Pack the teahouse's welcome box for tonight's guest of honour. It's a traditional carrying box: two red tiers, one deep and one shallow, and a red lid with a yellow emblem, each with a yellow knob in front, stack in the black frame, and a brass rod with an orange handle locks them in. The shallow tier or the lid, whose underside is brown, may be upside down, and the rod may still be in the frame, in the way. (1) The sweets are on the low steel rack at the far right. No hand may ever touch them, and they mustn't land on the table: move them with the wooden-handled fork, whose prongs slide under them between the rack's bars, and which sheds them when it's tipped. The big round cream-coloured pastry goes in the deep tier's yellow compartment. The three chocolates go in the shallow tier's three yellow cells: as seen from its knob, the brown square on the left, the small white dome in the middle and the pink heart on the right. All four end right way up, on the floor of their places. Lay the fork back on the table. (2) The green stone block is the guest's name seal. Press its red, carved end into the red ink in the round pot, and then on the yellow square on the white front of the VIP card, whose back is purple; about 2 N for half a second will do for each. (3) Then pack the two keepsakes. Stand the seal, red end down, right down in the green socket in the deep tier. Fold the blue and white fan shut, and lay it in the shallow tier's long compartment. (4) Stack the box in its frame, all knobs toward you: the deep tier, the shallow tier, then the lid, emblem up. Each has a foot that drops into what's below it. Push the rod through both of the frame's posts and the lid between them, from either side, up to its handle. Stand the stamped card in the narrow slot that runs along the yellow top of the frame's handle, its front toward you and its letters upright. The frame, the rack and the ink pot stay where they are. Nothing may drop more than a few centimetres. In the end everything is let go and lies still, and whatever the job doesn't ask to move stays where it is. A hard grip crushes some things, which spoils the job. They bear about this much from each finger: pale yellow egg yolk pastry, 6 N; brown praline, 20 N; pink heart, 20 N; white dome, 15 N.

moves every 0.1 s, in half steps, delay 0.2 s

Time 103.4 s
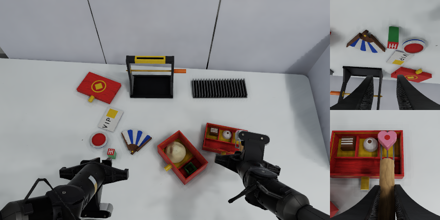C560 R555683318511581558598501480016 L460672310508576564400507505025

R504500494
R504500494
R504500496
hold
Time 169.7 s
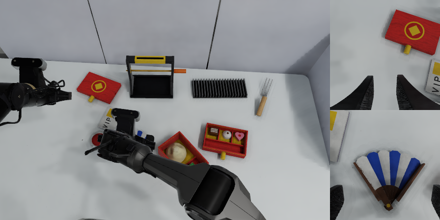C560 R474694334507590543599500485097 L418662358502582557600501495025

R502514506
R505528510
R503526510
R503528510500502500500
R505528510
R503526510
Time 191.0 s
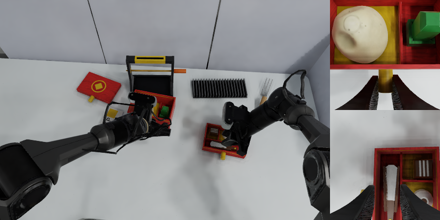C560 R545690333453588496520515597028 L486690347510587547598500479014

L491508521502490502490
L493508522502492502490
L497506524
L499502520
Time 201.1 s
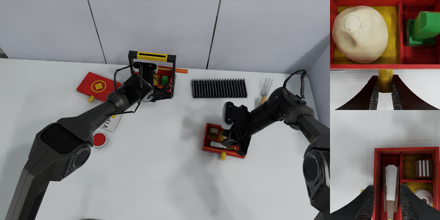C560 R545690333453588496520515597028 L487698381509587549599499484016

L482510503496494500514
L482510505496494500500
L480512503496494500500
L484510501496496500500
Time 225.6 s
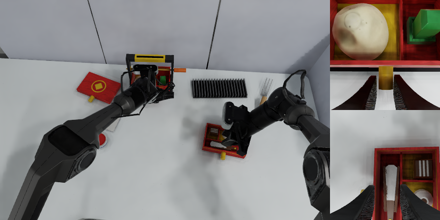C560 R545690333453588496520515597028 L487699379501588548600500498031

hold
L498498504
L498498504
L498484498
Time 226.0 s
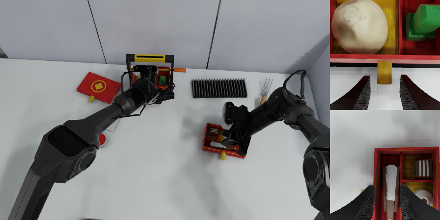C560 R545690333453588496520515597028 L487699379501588548600500498032

L499468490
L499454484
L499448480
L501458480
L503472484
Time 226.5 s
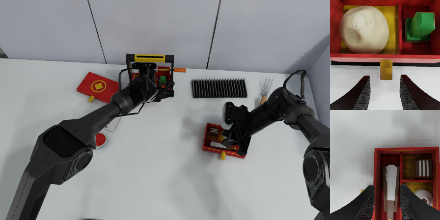C560 R545690333453588496520515597028 L487692378501587549600500498032

L503488488
L502500492
L502504494
L502504496
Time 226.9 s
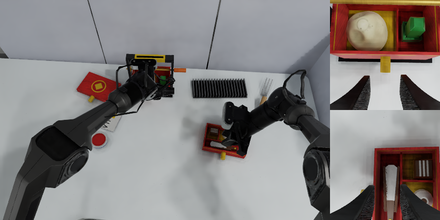C560 R545690333453588496520515597028 L487688376501587549600499498032

L502502496
L502502496
L502502498
hold
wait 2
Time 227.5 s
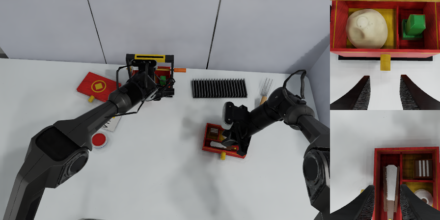C560 R545690333453588496520515597028 L487688376501588548600500497032

hold
R496498508496508504500
R493496516490516507500
R487494525485526511500
R481494527479532515500
R480494529475536519500
R482494533473538519500
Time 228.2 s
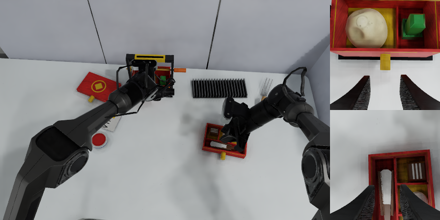C560 R543689337450586497529521593028 L487688376501588548600500497032

R482494535473540519506
R482492535473540519506
R482492535473540519500
R482492535473540519500
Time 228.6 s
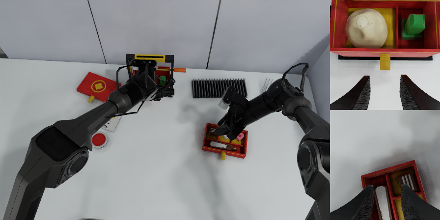C560 R540688343441581497545536582033 L487688376501588548600500497032

R482492535473540519500
R482492535475540519500
R484490537475540519500
R484490539475540519500
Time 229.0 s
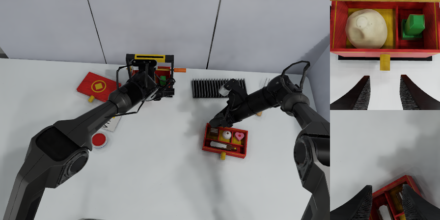C560 R537687349434575501558551564033 L487688376501588548600500497032

R482490539475540519500
R480492537475538521500
R480492539475538519500
R480492541475540519500
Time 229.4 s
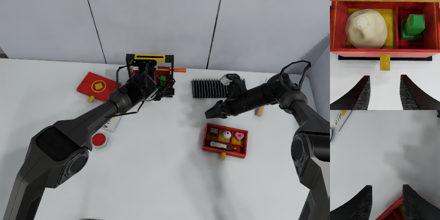C560 R533685354428569506564564543033 L487688376501588548600500497032

R482492543475542517500
R482492545477542517500
R482494545477540517500
R480494545477540519500
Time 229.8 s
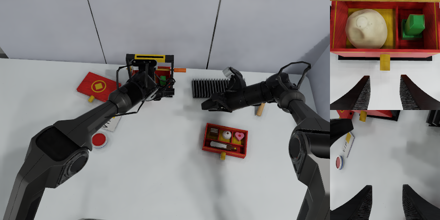C560 R531683360424563513565574518033 L487688376501588548600500497032

R480494545477540519500
R480492545477540519500
R482492545477540517500
R482492545477540517500
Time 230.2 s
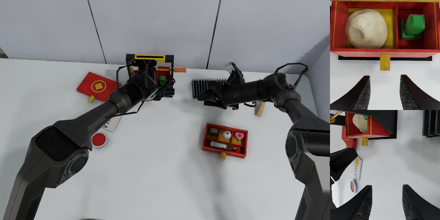C560 R527682367422558523558581492033 L487688376501588548600500497032

R482492545477540517500
R482494545477540517500
R482494543477540517500
R484494543475542519500
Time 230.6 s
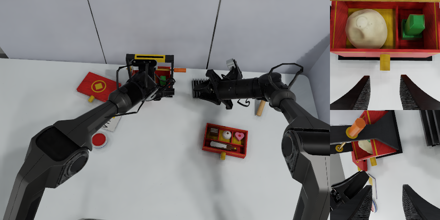C560 R524680374423555533547583469033 L487688376501588548600500497032

R484494545475542519500
R484492545477540517500
R484494545477540517500
R484494543477540517500
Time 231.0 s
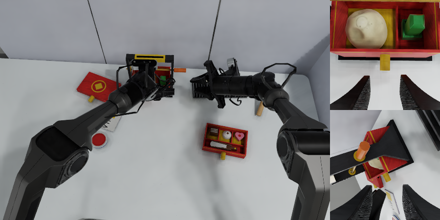C560 R522679380427554542530581449033 L487688376501588548600500497032

R490498531485528513500
R491498528485526511500
R493500526486524509500
R493500526486524509500
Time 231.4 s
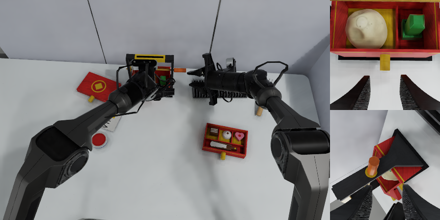C560 R520678384430553548517577439033 L487688376501588548600500497032

R497502520490516505500
R497504518492514504500
R497504518492514504500
R497504518492516504500
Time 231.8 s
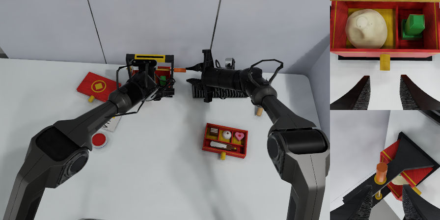C560 R518677388433553552505573432033 L487688376501588548600500497032

R497504516492514504500
R499504516492512502500
R501506512496508500500
R500506508
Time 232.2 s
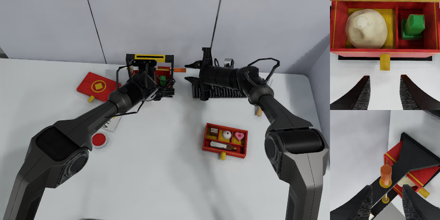C560 R517677389435554554498570428033 L487688376501588548600500497032

R500506504
R502506504
R502506504
R502506504
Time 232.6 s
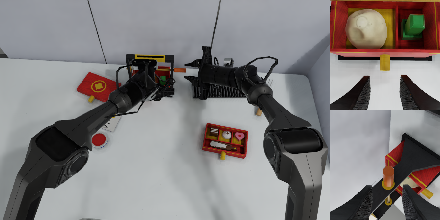C560 R517677390436554555497570428033 L487688376501588548600500497032

R502506504
R500504502
hold
hold
hold
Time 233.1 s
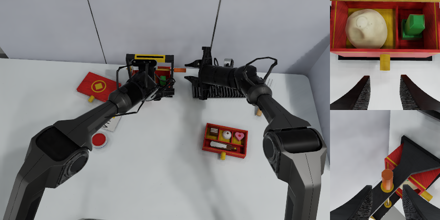C560 R517677390437554555497570428033 L487688376501588548600500497032

hold
R492508508
R485516517
R477522521
R475524521500502498500
R479520519
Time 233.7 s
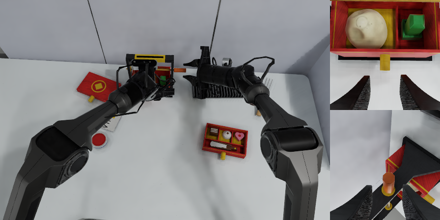C560 R515680393437554555498570429033 L487688376501588548600500497032

R483516517
R491510513
R494506508
R498502504
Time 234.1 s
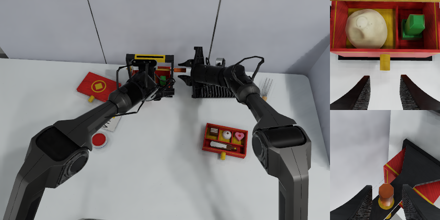C560 R512683395437555555498570429033 L487688376501588548600500497032

hold
hold
hold
hold
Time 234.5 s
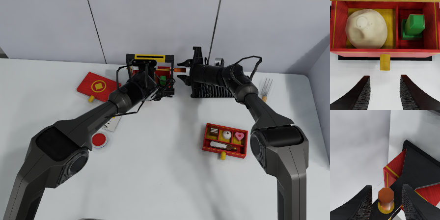C560 R511683396438555556498570429033 L487688376501588548600500497032

hold
R500498500500500500467
R500498500500500500467
R500498500502500500483
R500500500500500500487
R500500500500500500488
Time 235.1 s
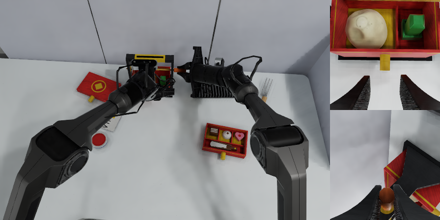C560 R512683396438555556498570429014 L487688376501588548600500497032

R500500500500500502488
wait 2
R510498499
R520498501
R528498501
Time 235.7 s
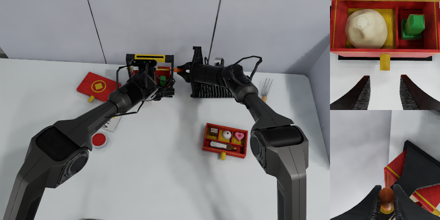C560 R511683396437555556498570429014 L487688376501588548600500497032

R540498500
R552498499
R560498499
R566498499
